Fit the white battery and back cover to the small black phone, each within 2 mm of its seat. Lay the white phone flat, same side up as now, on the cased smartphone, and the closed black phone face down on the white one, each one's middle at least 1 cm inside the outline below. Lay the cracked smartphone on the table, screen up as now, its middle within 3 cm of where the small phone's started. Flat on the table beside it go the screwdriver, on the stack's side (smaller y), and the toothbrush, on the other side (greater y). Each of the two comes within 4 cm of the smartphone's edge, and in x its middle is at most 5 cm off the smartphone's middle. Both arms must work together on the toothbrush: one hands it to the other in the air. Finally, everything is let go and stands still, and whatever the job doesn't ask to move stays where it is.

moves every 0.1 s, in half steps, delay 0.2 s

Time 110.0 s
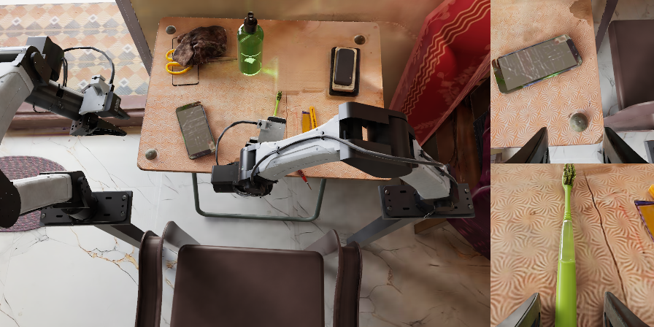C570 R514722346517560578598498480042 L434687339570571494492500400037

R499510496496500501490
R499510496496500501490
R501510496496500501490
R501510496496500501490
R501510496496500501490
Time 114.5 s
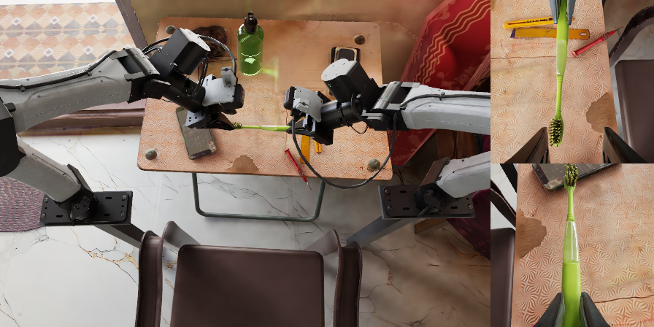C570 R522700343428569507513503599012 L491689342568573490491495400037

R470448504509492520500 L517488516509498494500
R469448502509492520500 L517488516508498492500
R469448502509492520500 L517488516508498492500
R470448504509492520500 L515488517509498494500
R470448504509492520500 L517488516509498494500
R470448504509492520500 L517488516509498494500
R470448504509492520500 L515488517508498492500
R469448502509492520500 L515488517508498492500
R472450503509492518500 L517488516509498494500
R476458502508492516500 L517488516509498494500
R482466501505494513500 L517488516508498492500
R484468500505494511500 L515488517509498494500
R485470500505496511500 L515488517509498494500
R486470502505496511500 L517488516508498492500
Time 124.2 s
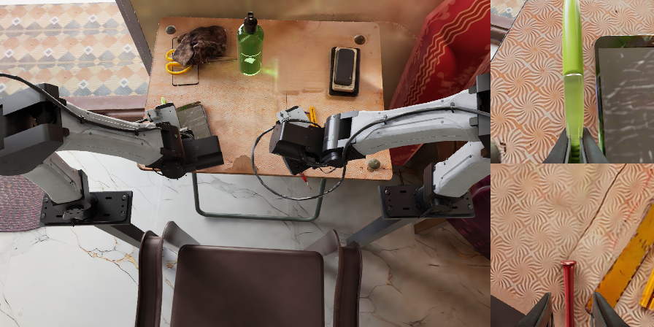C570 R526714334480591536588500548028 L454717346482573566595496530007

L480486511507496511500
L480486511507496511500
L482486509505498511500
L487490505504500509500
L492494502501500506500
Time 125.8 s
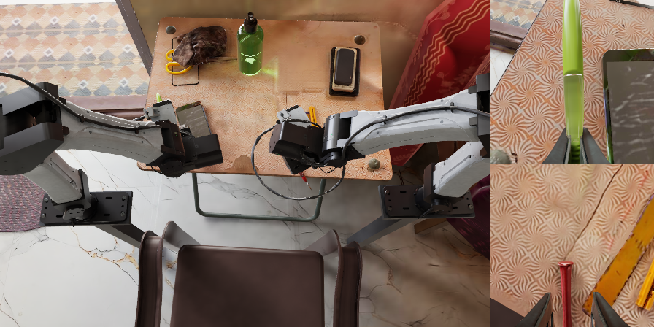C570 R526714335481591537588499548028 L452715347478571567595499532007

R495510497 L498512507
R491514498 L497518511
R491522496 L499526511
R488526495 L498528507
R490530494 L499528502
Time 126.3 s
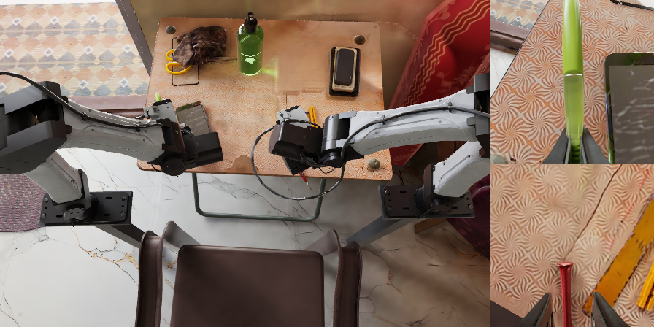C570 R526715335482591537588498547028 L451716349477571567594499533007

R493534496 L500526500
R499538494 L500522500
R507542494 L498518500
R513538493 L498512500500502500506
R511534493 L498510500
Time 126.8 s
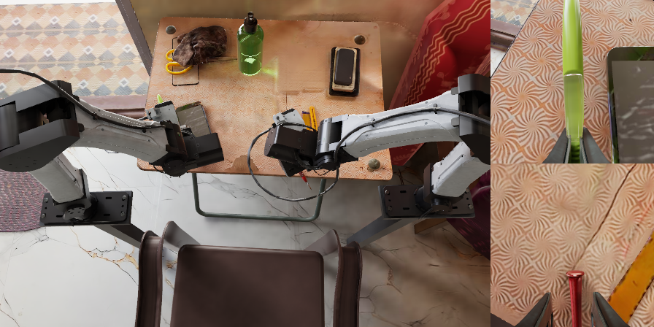C570 R524718335481591537588500547028 L451720349477571567595499533007

R509526494 L498508499
R508522492 L496508499
R511520493499496496495 L496508499500502502520
R511518493499496496495 L496508499500502502520
R511518493499496496492 L496508499500502502512
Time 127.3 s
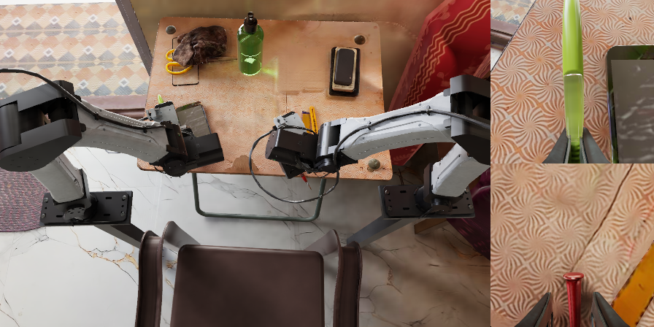C570 R524721335480590538589500547027 L451720349478571567595499533011

R513518493499496496492 L498508499
R513520493499496494492 L497508497
R513520493499496494492 L497508497
R513518493499498494493 L495506497
R513518493499498496495 L497506497
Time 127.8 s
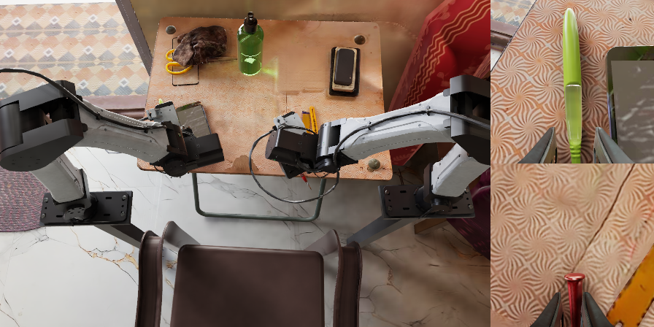C570 R524721335480590538589500547013 L451721350477570568595499533026

R513518493499496496495 L497506497
R513516493499496496495 L497506497
R513516493499496496495 L497506497
R513518493499496496506 L497506497
R513518493 L497506497
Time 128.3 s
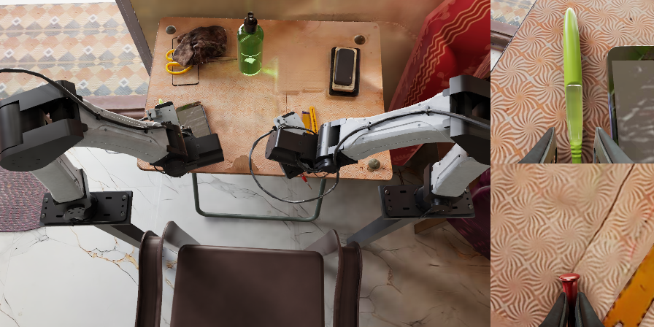C570 R524721335480590538589500547008 L451721350477570568595499533026

R513508493 L497506497
R513498493 L498504499
R513476493 L500490498
R513454493 L500474500
R498438500499498496500 L500456498
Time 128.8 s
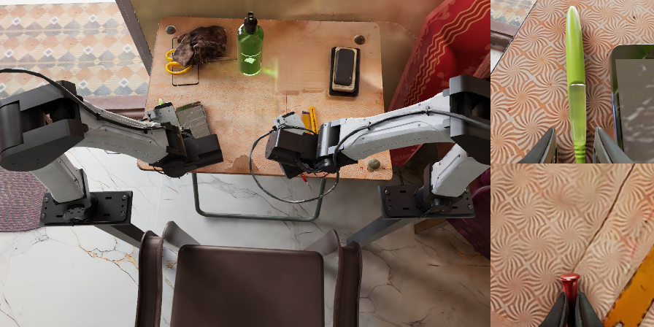C570 R525721335480591538589500547008 L451721350477570568595499532026

R479430507 L500438500
R461448524500502500500 L491432498
R455470534499504496500 L478436495
R460492537498506492500 L469448493
R457508540498504490500 L456456490
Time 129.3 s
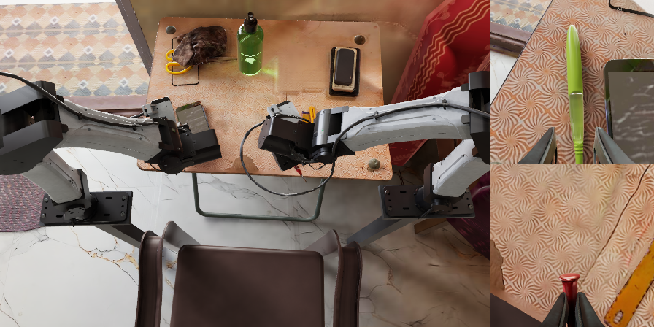C570 R519709337478590538589502546008 L450714349478570568595498532026

R452510539498504490500 L446462491
R441508544498504492500 L435464490
R451508535499502494500 L446470491
R454510537499502494500 L446470489
R454510539498504492500 L439470489
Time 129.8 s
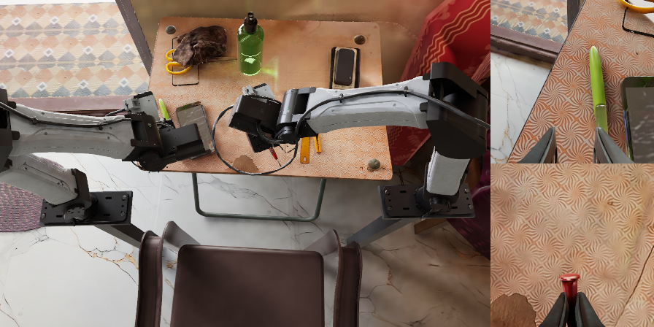C570 R506708346482590539592501540008 L443706348479570568595497532026

R440510546499504494500 L429466487
R457512536499504494500 L441472488
R461516535498504492500 L439472487497502505500
R461516535498504490500 L433472486496502507500
R452514539498504492500 L428470485497502505500
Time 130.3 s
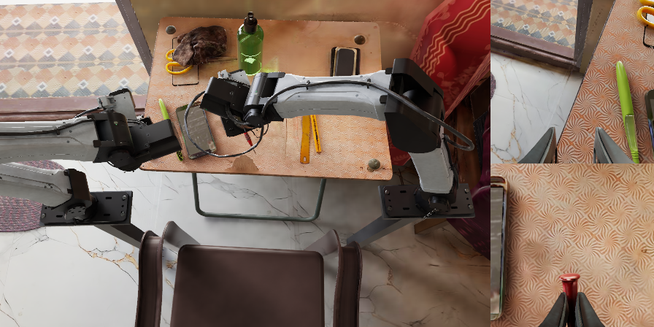C570 R493708354483590540593501536008 L433701346480570568595496532026

R472518528498504492500 L445478487498502507500
R486528520498504490500 L464492489496502509500
R489530515498502490500 L480498493496502507500
R484532517498502492500 L488500495495500505500
R487532516498502492500 L491500496
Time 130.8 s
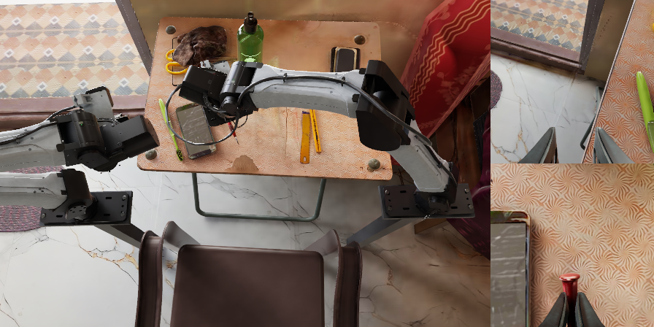C570 R484708360485590541594501534008 L424696345480570569595496532026

R497532511498502492500 L495500497
R500532508499502494500 L495500497
R501532506 L497500497
R500534506 L497500497
R496534507 L497500497
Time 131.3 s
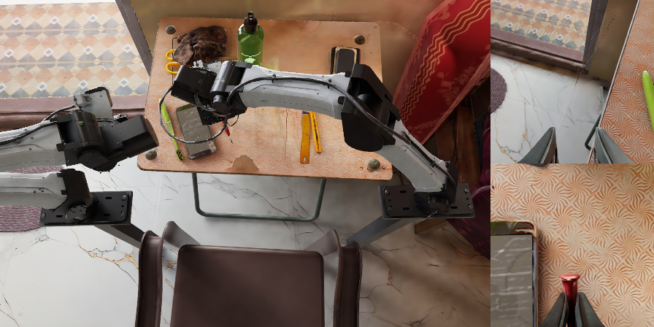C570 R481712362487591540594499533008 L423696345478570568595498532026

R494532508 L497500497
R494524508 L497500497
R496518507
R496512507
R496512507
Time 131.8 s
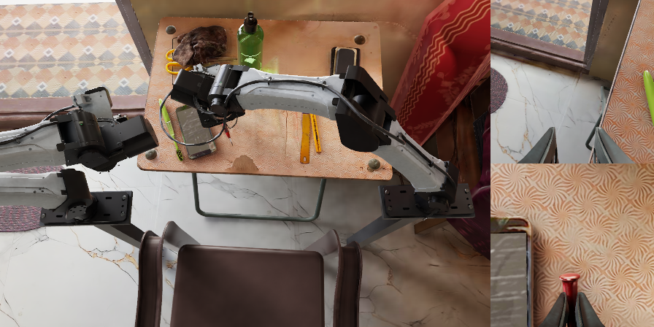C570 R481715362488591540594498533008 L423696345478570568595499532026

R496512507
R498514507
R498514507
R498514507
R498514507
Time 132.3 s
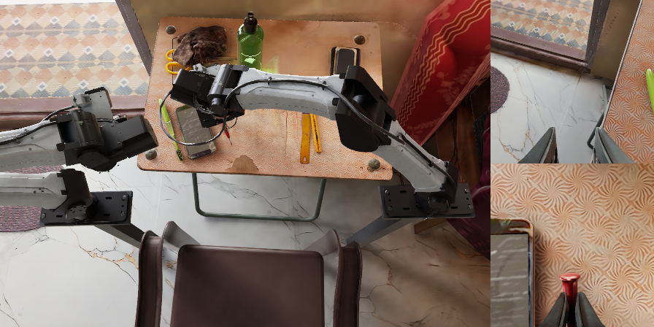C570 R480715362488591540594498533008 L422696344478570567595499532026

R500516506
R500516506
R500516506
R500516506
R500516506
R500516506
R500516506
R500516506
R500516506
R500516506
R499516504
R500512502
R500506500
hold
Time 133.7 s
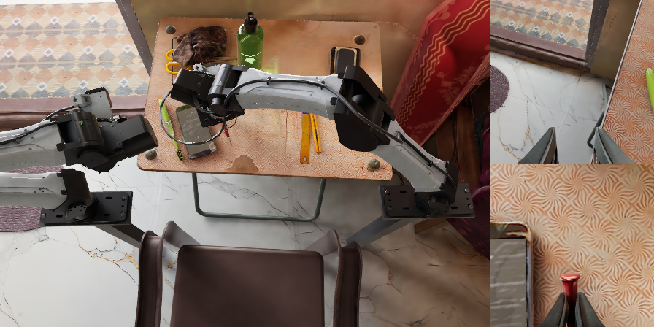C570 R480716363488591540595498532008 L423696344478571567595499532026

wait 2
R500504500
R500506500
R501512498
R501518498
R503526497
R505532497
R507534496
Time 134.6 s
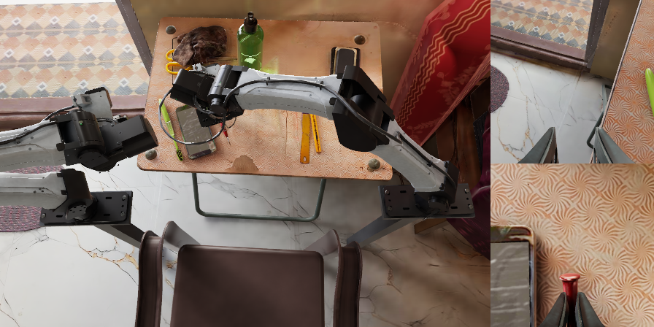C570 R479717364487590540595499532008 L423696344478571567595499532026

R505534497
R507528496
R505524497
R507518496
R507516496
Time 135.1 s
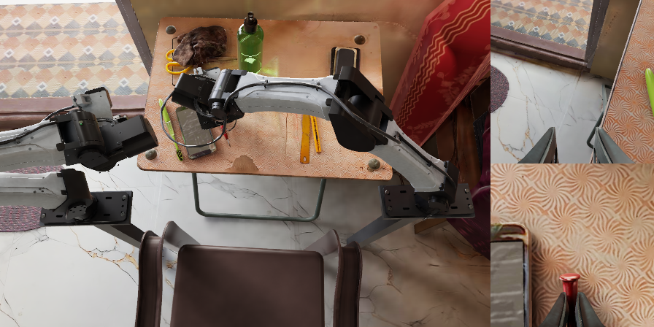C570 R479720364487591540595499532008 L423696344478571567595499532026

R507516496497500497518
R509514496497500497518
R507514496497500497511
R507514496
R509514496
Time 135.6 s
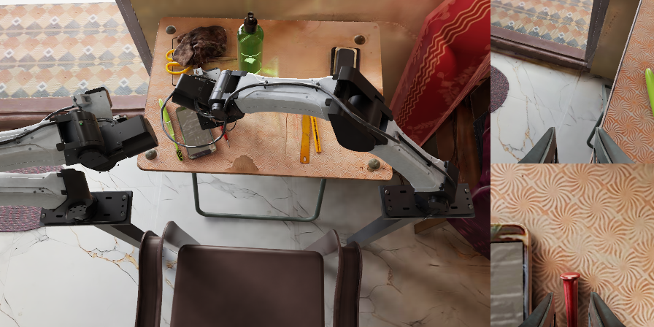C570 R479721364487590541595500532025 L423696344478571567595499532026

R509514496
R507514496
R509514496
R509498496
R509480494
R513462493
R513442493500498498500
R529434484502492500500
R547426476502488501500
R566420467506482507500
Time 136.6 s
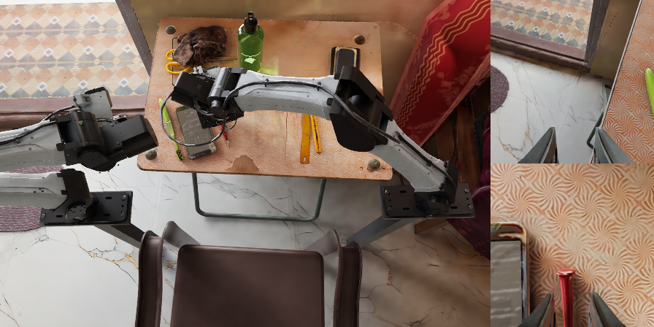C570 R480719364489591540595498532025 L423696344478571567595499532026

R565412465509478512500
R546424470510478516500
R540434471512476515500
R545446468512474514500
R553454464511474512500
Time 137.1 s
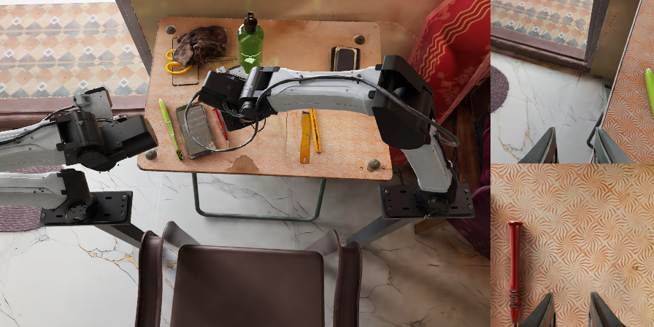C570 R495710359486590541592496539025 L423696344478571567595499532026

R552446460512472514500
R549440459512472515500
R551444458512472515500
R535452466509476512500
R529460470509478510500
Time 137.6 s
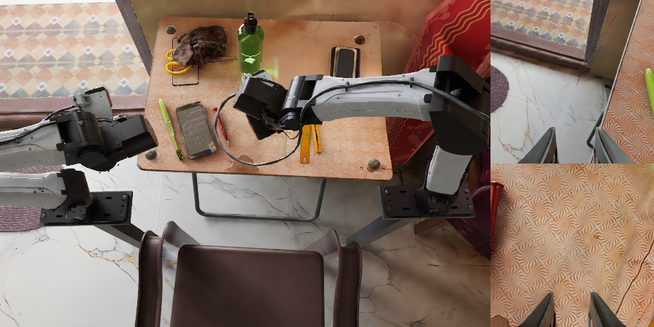C570 R509705353479588543587497549025 L423696344478571567595499532026

R526468473508478508500
R531474469506480507500
R528472472506482507500
R518472475504484509500
R514478476504484507500
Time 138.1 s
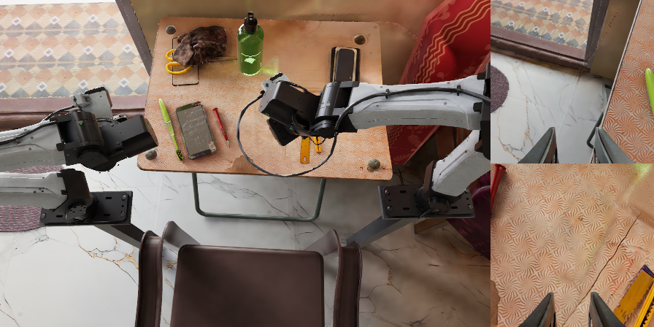C570 R517701349472585544582497557025 L423696344478571567595499532026

R513482478503486505500
R511482479501486506500
R511482479501486506500
R513480478502486508500
R509482479502488508500
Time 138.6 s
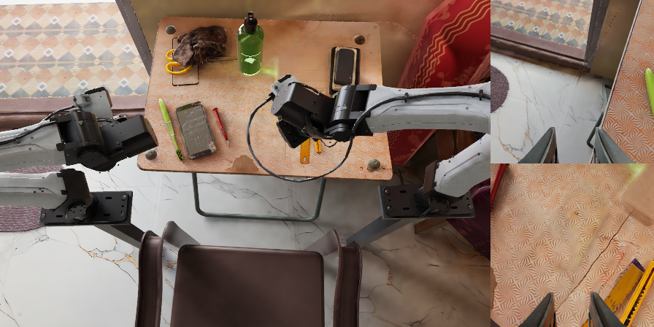C570 R521699347469584545580497560025 L423696344478571567595499532026

R503486481500490506500
R498488482500490506500
R496490483499490504500
R496490484499490504500
R496490484499490504500
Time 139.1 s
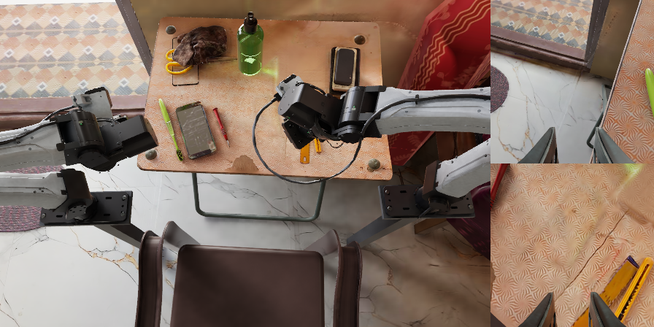C570 R523697346468583545579497561025 L423696344478571567595499532026

R496490484499492504500
R496490484499492504500
R496490484500492506500
R496490484500492506500
R496490484499492504500
R498490484499492504500
R498490484499492504500
R498490484499492504500
R498490484499492504500
R498490484499492504500
R498492486499492504500
R499496490499494504500
R499498494
R497500497
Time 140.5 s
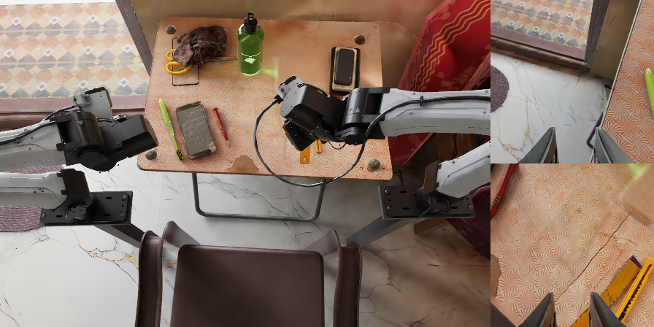C570 R523696345466583545577498563025 L423696344478571567595499532026

R497500497
R497500497
R497500497
R498498499
R498498499
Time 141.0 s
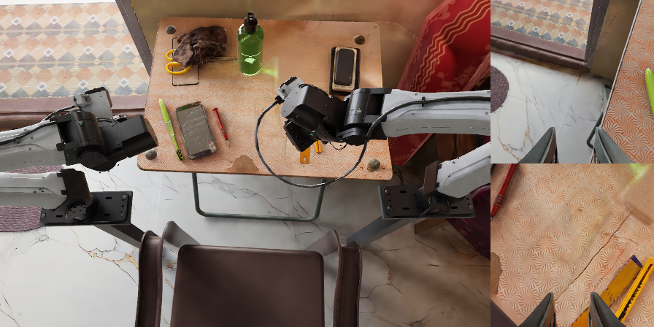C570 R523696345465583544577498564025 L423696344478571567595499532026

hold
hold
hold
hold
hold
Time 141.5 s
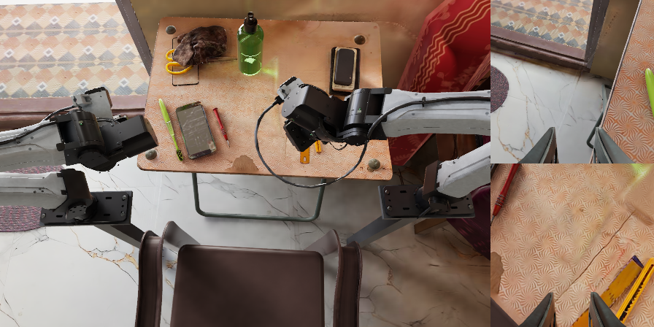C570 R523696344464582544576499564025 L423696344478571567595499532026

hold
hold
hold
hold
hold
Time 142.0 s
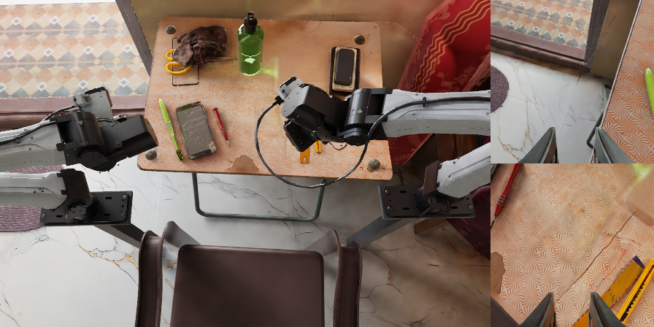C570 R523696344464582544576499565025 L423696344478571567595499532026

done
